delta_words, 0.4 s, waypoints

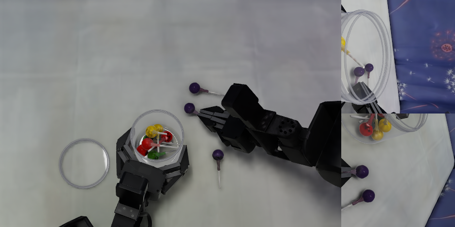R 75 835 245, -65 65 39, 51 0 86, 2. L -20 811 201, 32 18 93, 94 0 -33, 99. Camera 862, 0 96 29, 100 0 0

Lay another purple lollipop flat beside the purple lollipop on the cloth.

R up 41 away 2 cw 8 close 2 L right 0 close 19
